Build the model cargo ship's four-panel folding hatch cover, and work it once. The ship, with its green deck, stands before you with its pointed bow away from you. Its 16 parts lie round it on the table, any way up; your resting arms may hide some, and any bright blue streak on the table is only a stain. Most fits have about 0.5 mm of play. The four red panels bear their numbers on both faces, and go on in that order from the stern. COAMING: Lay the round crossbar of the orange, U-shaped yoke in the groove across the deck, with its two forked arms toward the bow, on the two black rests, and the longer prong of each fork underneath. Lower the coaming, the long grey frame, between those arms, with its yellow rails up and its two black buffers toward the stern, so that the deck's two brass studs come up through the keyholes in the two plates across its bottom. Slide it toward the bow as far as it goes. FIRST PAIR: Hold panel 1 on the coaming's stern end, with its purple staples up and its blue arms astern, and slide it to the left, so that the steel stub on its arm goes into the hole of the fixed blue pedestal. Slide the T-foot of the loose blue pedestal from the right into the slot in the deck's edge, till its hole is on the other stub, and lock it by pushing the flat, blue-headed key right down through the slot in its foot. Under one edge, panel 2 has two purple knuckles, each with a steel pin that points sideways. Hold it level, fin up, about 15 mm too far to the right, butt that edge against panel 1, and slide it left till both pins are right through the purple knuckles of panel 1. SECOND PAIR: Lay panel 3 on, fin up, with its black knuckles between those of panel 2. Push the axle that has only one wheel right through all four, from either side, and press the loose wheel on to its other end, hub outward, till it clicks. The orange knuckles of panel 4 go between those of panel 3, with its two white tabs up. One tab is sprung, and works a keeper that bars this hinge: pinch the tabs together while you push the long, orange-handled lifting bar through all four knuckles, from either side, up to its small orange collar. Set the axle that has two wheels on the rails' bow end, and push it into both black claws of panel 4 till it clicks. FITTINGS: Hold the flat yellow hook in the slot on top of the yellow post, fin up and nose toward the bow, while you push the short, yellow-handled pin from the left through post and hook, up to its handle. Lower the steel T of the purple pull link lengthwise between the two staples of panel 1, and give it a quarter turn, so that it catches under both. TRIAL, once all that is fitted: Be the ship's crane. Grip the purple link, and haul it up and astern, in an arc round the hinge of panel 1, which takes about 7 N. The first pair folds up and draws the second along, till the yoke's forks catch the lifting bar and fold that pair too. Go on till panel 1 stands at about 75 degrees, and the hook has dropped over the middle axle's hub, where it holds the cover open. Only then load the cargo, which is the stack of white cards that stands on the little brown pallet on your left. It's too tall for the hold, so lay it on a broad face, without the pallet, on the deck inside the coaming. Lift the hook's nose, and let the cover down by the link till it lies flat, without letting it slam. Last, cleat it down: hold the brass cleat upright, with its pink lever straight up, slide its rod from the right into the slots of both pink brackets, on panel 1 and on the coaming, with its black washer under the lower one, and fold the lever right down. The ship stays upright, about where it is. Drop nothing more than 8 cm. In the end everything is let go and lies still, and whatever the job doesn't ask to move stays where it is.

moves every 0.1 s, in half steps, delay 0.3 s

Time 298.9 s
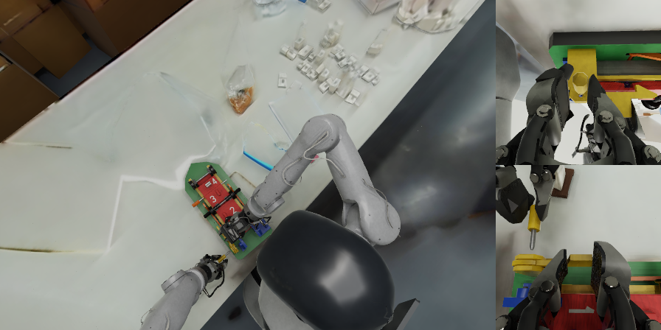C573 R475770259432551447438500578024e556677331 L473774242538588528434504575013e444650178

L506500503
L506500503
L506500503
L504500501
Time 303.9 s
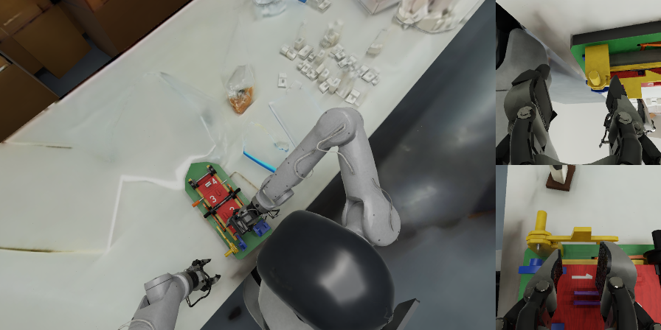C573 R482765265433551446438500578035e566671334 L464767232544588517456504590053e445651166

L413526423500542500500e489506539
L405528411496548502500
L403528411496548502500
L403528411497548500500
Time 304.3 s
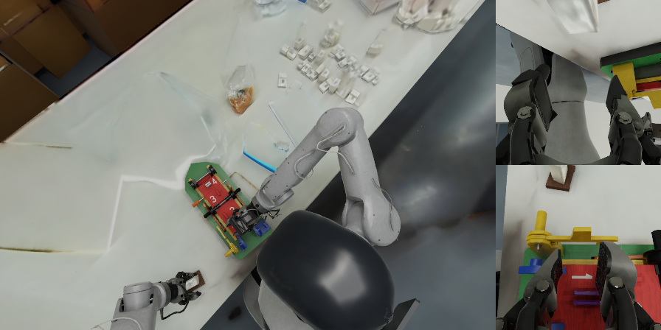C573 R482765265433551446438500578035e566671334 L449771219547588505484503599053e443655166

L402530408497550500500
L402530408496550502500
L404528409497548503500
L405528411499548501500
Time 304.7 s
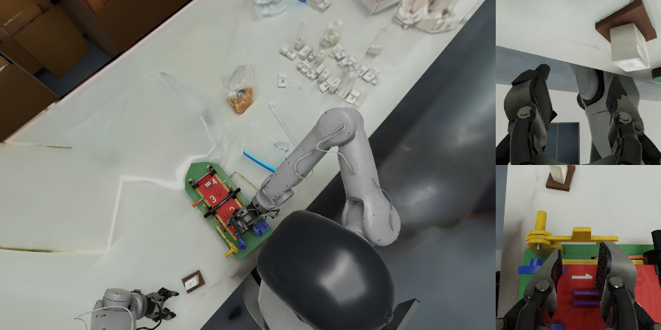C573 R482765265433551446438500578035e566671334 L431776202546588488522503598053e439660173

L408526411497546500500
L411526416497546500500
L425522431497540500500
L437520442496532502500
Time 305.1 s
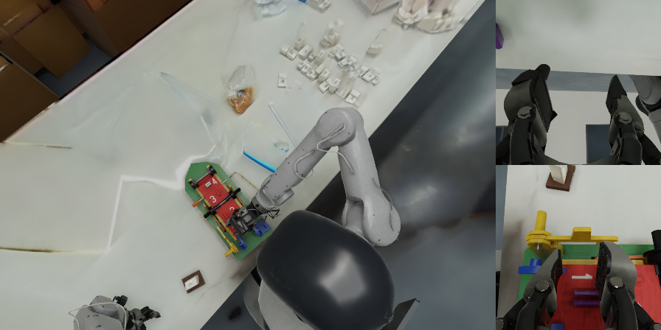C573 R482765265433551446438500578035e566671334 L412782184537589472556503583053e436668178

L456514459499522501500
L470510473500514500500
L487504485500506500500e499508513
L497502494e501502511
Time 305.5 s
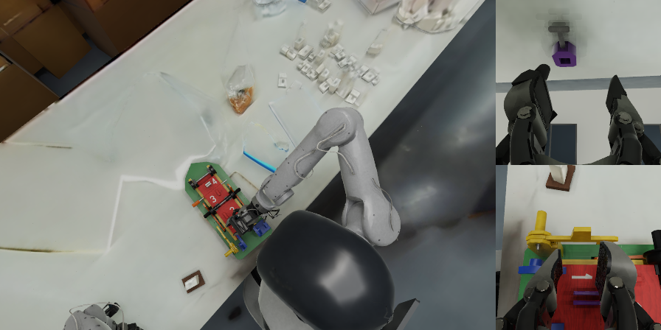C573 R482765265433551446438500578035e566671334 L399786170528588462576504565053e435677180

hold
hold
hold
L504516493500496500494
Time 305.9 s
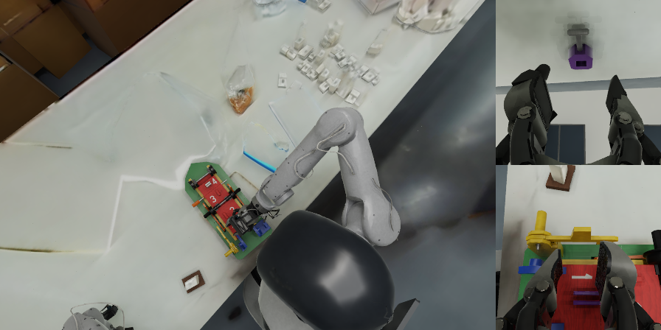C573 R482765265433551446438500578035e566671334 L396787167526588461578504562053e434679181

L508532485500494500494
L512540481500494500500
L513538482500494500500
L511532485
L509528487
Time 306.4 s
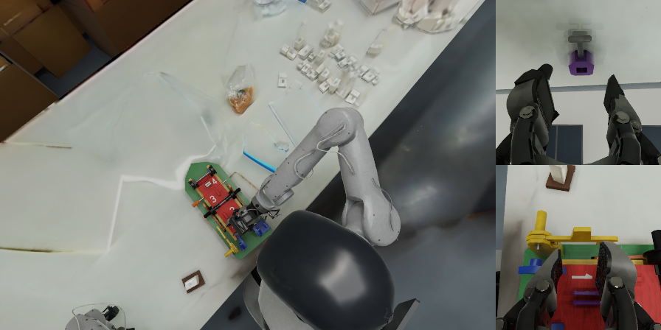C573 R482765265433551446438500578035e566671334 L397790166527588462577504564049e434681181

L507516493
L503506497
hold
hold
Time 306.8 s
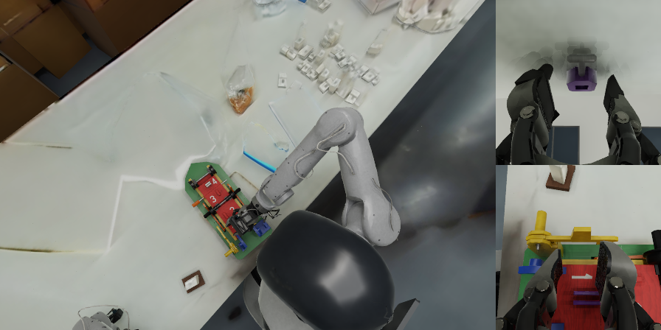C573 R482765265433551446438500578035e566671334 L399796163528588462576504565048e434685180

L500500500500500500460
L500500500500500500460
L500500500500500500465
L500500500500500500471
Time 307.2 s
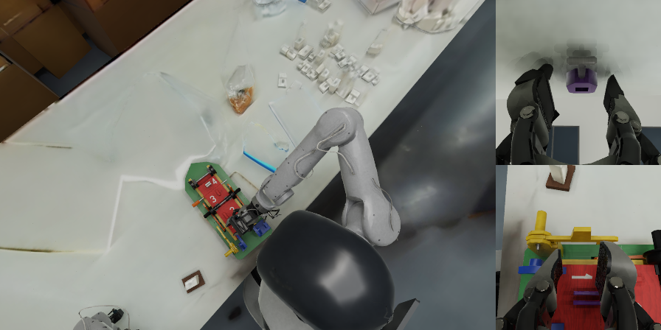C573 R482765265433551446438500578035e566671334 L399796163528588462576504565042e434685180

L500500500500500500471
L500500500500500500471
hold
L501502499
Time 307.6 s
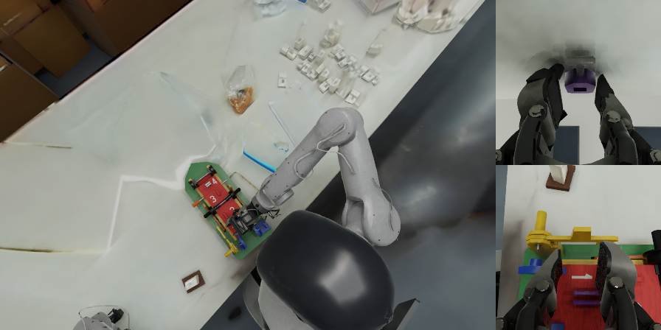C573 R482765265433551446438500578035e567672334 L399796163528588462576504565029e434685180

L501502499
L500500500
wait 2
R497490521495504506494 L500484500
R493478540491510513494 L501466501
R487460580481520523494 L508448524506494497490
R484446607474526531500 L518440546512488492490
R482442630470532535500 L532444586525480488490
R482438632469532537500 L543452616533472484490
R482440632469532537500 L548456628536470484490
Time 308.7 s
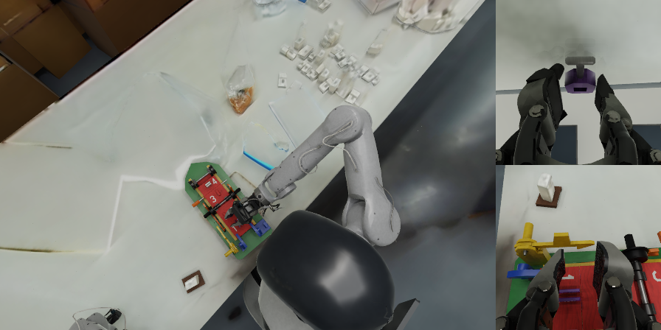C573 R479757275422535448445500583029e575674337 L401789166531589465574501568029e434679178

R480438631471532538500 L548456628535470483490
R464454589479522526500 L550456627536470481490e505480491
R448468550485514516500 L550456627536472481490e505480491
R449480508492504509500 L549456621533472482490
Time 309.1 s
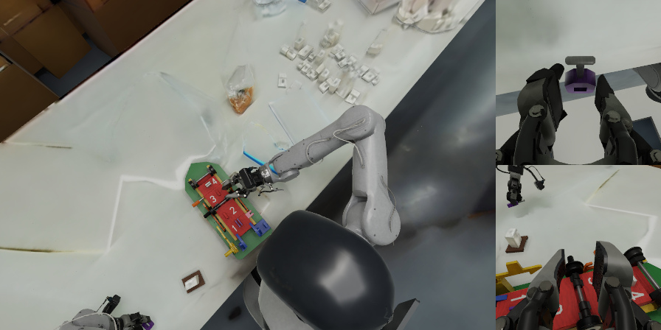C573 R474743301407501463463507593028e586682339 L409779189545589493558477579029e435673174

R460492488 L551454625535470483490
R478498485 L550456627535470483490
R493500493 L551454628536472481490
R500504497 L551454625536470481490
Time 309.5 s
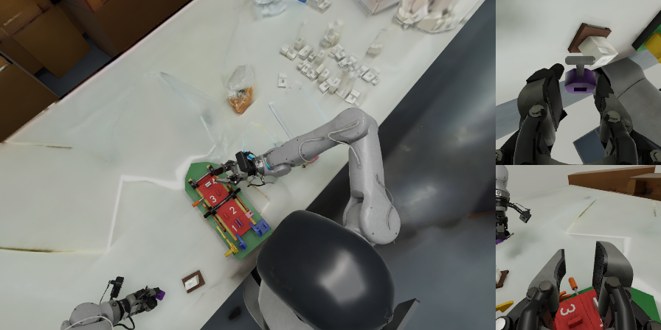C573 R464736310405488473471513595028e583687340 L420768219554579529532448579029e436669171

R500502497 L552454624536470481490
R500502497 L552454624536472481490
L554454625535472480490
L555456621535472480490
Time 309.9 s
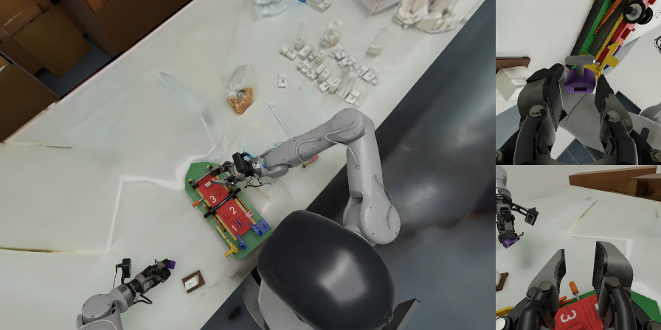C573 R463736310405488472471513595028e581687340 L427759242554563556510429569029e437669167

R500502497 L555456621535472480490
R500502497 L555458621533470479490
L559458622532472480490
L559460619532474480490
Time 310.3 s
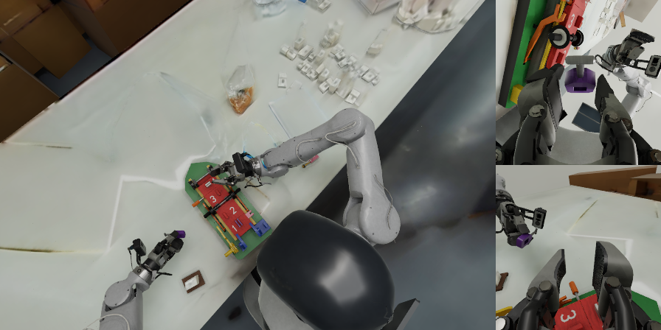C573 R463736310405488472471513595028e581687340 L436748268545538581487413548029e436672167

L556460616532474480490
L551470598526478483490
L546476580522484485490
L529484557515488489490e500544533
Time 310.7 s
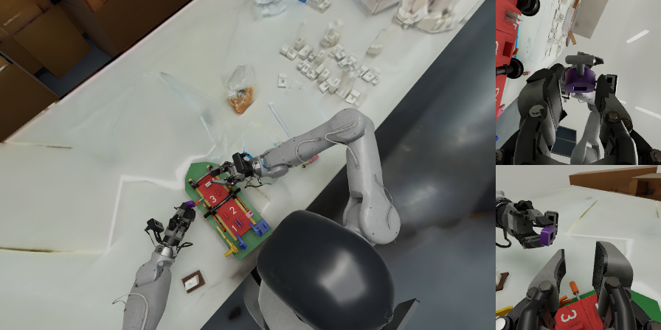C573 R463736310405488472471513595028e581687340 L444738292528511595468408520029e435678176

L520492540508492494490e501540517
L505496518506494497490
L503498506
hold
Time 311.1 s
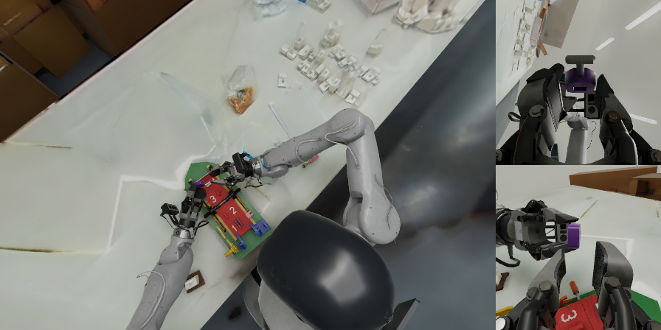C573 R463736310405488472471513595028e581687340 L451733307518496598458409503029e434686186

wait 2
R494500497
R490500496501502501500
R487498496
R487496496500502503500
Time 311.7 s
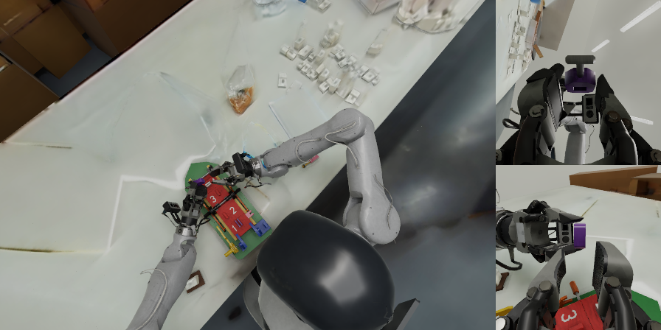C573 R463736310405488472471513595028e581687340 L452733308516494599458409501029e434688187

R489496498
R493498499
R490498499
R489496498
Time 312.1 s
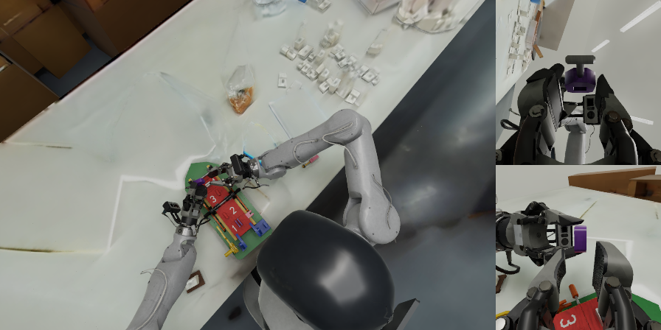C573 R461736309405487473471512595028e579688339 L452733308516494599458409501029e434688187

R487496496
R487496499
R492498500
R491498498
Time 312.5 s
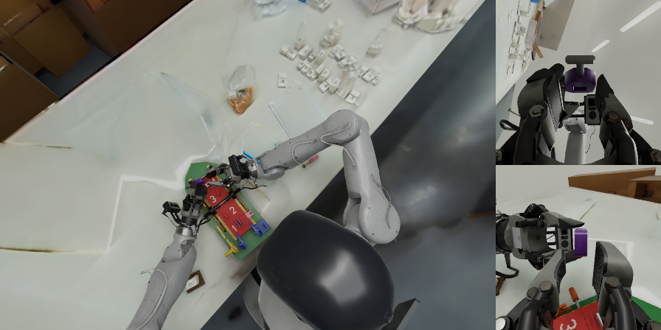C573 R459736308405487473471512595028e577688339 L452733308516494599458409501029e434688187

R489498498
R486496498
R486496498
R491496498
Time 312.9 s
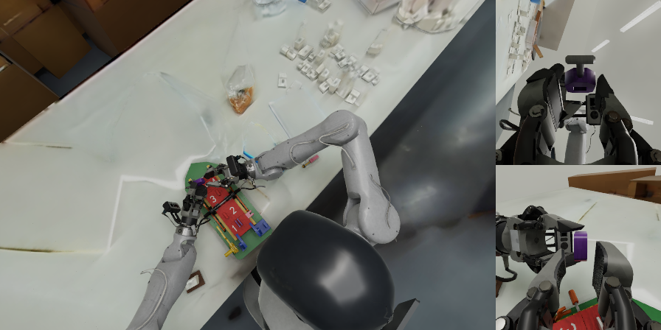C573 R457736308405487473471512595028e576688339 L452733308516494599458409501029e434688187

R493496499
R490498499
R486496498
R486496498
